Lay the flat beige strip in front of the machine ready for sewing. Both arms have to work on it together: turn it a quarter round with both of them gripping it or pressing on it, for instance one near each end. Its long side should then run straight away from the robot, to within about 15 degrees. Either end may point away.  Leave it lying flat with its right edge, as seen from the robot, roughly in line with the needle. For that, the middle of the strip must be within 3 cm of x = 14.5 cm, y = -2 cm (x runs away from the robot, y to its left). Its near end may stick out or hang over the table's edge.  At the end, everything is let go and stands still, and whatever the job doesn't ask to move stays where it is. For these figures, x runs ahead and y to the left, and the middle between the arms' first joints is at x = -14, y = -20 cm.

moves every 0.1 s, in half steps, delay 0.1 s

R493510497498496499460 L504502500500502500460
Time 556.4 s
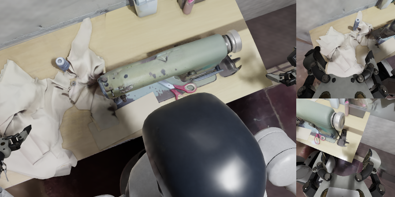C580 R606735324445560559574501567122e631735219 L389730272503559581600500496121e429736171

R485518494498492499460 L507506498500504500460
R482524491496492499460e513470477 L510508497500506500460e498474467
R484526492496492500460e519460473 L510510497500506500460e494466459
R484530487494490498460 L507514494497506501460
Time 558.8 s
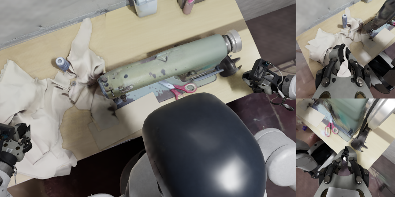C580 R583757313431565530545507589000e637727217 L400739269520558579597500475000e431727158

R473514487498490499500 L510512495
R472514489498490499500 L510512495501504498500
R472512489498490499500 L512512496500506500500
R471512491498492499500 L512512496
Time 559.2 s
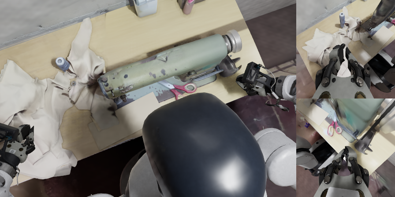C580 R578760311429566524540509591000e638726219 L402741268524557579596500471000e432726157

R473512492500492500500 L510512495500504500500e502490490
R472510489500490500500e515486512 L515510495501506498500e500488489
R472510489500490500500e518482515 L513512494498506499500
R473514485496490499500 L510512495500504500500
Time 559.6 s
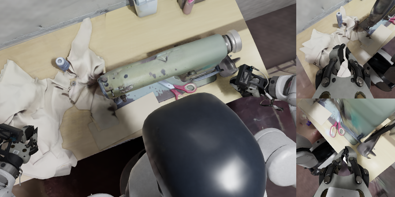C580 R572762309428566520534509594000e639726221 L405743268526557578595500468000e433726156

R473512487498492499500 L510512495500504500500
R472510489500490500500 L512512496501504498500
R469508490500490500500e512492520 L514510497500506500500
R472510489498490499500e515486523 L513510494500506500500e500486489
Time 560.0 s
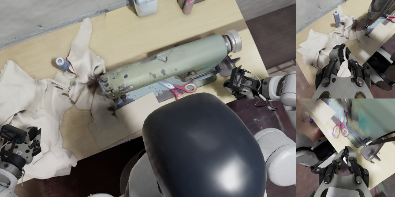C580 R567765307427567516529509595000e641725224 L407745267529557577594500465000e434726155

R473512487498490499500 L513510494e501484487
R473512487498492499500 L513514494500504500500
R470508488500492500500 L512512496
R470506488500492500500e514486525 L512512496500504500500
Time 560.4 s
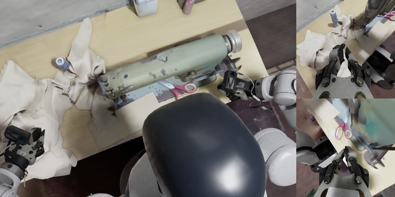C580 R562767305427567510523510597000e643724228 L409747266531556577593500463000e434724154

R469506490500492500500e519482529 L512508496500506500500e499488491
R473510485499490497500 L514508497e497484490
R471510487499490497500 L513512494500504500500
R470508488500490500500 L513512494500506500500
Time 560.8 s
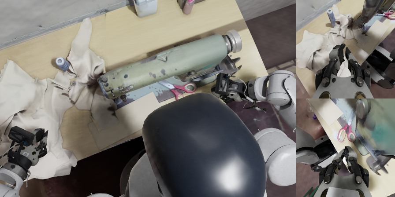C580 R557769303427568506519511598000e645722232 L412749265533556576592500460000e435723153

R470506488500490500500 L512512496
R472506489500492500500e511488532 L510510495501504498500e499486491
R471506491500492500500e512486535 L512508496e498482489
R473508487499492497500 L511514494500504500500
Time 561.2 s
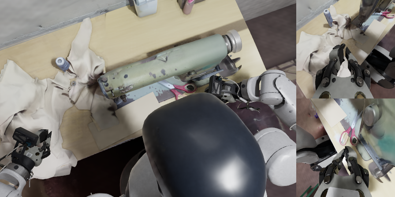C580 R551770301427568502513511599000e646722238 L414751265536555575590500457000e435722152

R473508487501492498500 L513514494
R471506487500490500500 L516512493498504499500
R470506488500492500500 L515512495e492474488
R473506492500492500500 L513512494500506500500e489472489
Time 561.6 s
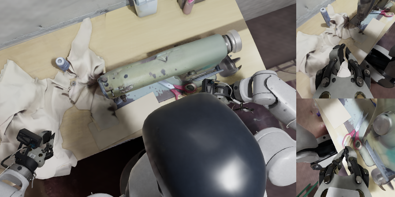C580 R546772299427568498508511599000e647721244 L416753264537555575590500456000e435720150

R472506489500492500500e504490540 L514514492
R473506492501492498500e503490542 L511512494
R474506490501490498500 L513512494500504500500e497480492
R471506491503492499500 L515510495e491472490
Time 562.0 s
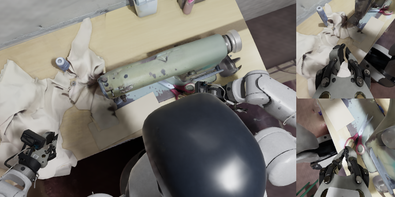C580 R540773296427569494503512599000e647720251 L419755263539554574588501453000e435717149

R471506491503494499500 L514514492
R472504489500492500500 L513512494498504499500
R471504491500492500500 L514510497e491478495
R472504494500492500500 L512510496500504500500e488470493
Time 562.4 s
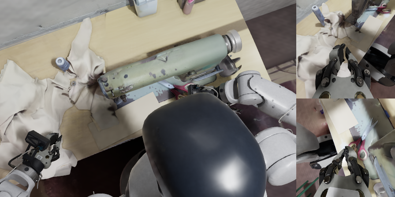C580 R535774294428569491498511599000e646722257 L421757262541554573587500451000e434714147

R471504493502492501500 L514514492
R471504493502494501500 L513512494500502500500
R469502490502494501500 L515510495501502498500e491474495
R469502492502494501500 L514510497e484464496
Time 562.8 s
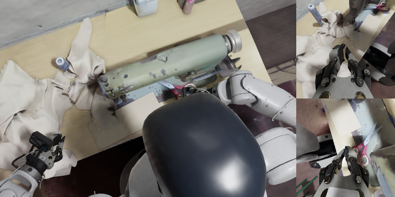C580 R529776292429569488493511599000e642727261 L424759262542554573587500450000e433710147

R469502492502494501500 L514514492498504499500
R469502492500494500500 L514512492500504500500
R469502490500494500500 L513510494e487472499
R467502491501494503500 L512510496500504500500e480462501
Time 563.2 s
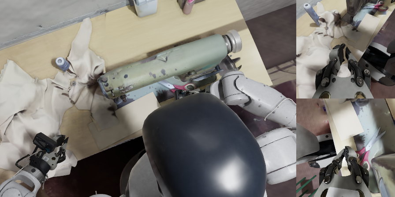C580 R524777290430570485489510599000e637733262 L426761261543553573586500449000e431706146

R469504490501494503500 L516514491498506499500
R469504490500494500500 L513512494
R469504490502494501500 L510512495e486470503
R467502491501494503500 L511510498e479462505
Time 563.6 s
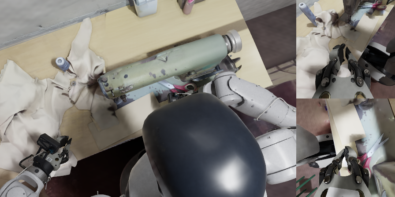C580 R518778289431570483485509598000e632739264 L428763260544553572585500448000e429702146

R469504490502494501500 L516514491497504501500
R469504490502494501500 L516512493
R468502490502494501500 L514510497500504500500
R469504490502494501500 L514510497e490486505
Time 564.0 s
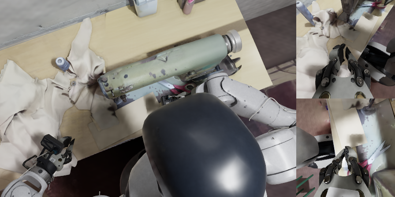C580 R513779287431570481481508598000e627743265 L431765259546554571584500446000e427698147

R468502490501494503500 L512510496e490484505
R469504490500494500500 L514512492
R469506490502494501500 L515510495501502498500
R469504492504494501500e467524498 L516510498
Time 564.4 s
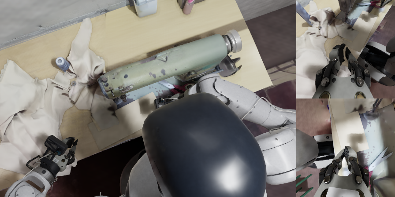C580 R507780285432570479477507597000e621747266 L434767258547553571583500445000e426697147

R469504490e465524495 L511510498
R468504490501496503500 L511508498500502500500
R469506490502494501500 L513508499
R471506491 L513508501
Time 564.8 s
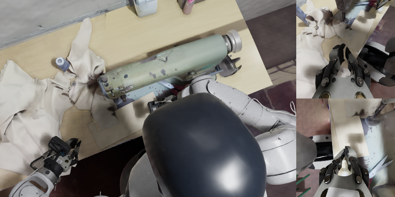C580 R502782283433570478474506596000e615751266 L436769257547553570583500444000e426697147

R473504492502496501500 L513506501
R479502492 L508504501
R482504495502498501500 L508504501502502501500
R482506495 L508504501
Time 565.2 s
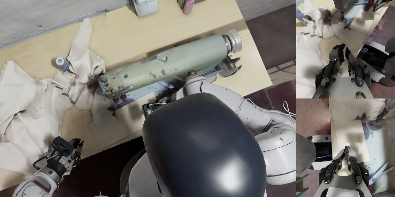C580 R498783282433571477472504596000e611753267 L438770257548553570583500444000e426697147

R483506493502498501500 L508504501
R483504493 L508502501
R484504496501498503500 L506502500
R486504497 L506502502
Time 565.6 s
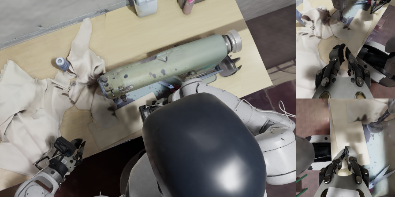C580 R495784281433571477471503596000e609754267 L439771257548553570582500443000e426698147

R488504498502498501500 L506502502
R489502496 L506502502
R491502496 L504502501
R491502496502498501500 L504502501
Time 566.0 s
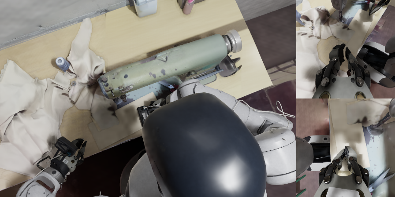C580 R493785281433571477470502595000e607755267 L440772257548553570583500444000e426698147

R490502498 L504502501
R490502498 L504502501
R493502497 L504502501
R491502496 L506500502
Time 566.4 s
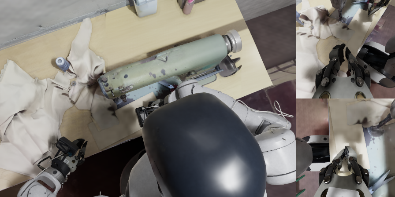C580 R492786280433571478470502595000e606755267 L440772257548553570583500444000e426698147

R491502496502498501500 L506500502
R490502498 L504502501
R491500496 L504502501
R491502496 L504502501
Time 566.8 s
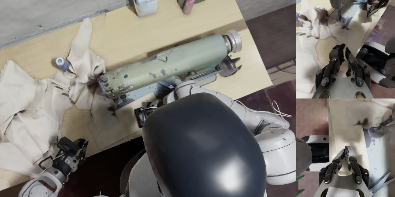C580 R491786280433571478469501595000e605755267 L441773257548553570583500444000e426698147

R493502497
R494500500
R496498500
hold
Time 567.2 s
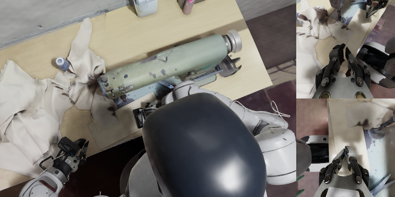C580 R490786280433571478469501595000e604756266 L441773257548553570583500444000e426698147

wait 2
R498502499502498501500 L511504504500502500500
R500504500 L522508509
R501504498 L528510511
R500506500 L526510510
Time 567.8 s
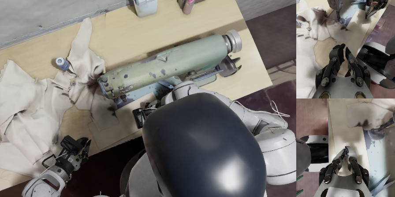C580 R489787280433571478468500595000e604756267 L445774259548553570582501443000e425699148

R501506498 L526510510
R501506498 L526512510
R501506498 L526512510
R501506498 L526512510
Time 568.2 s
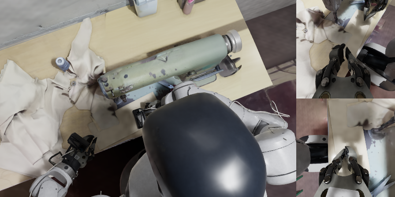C580 R489788280433571478468500595000e604756266 L449776261548553570582500443000e423701150

R501506498 L525512512
R501506498 L522510509
R501506498 L521512508
R501506498 L521516508
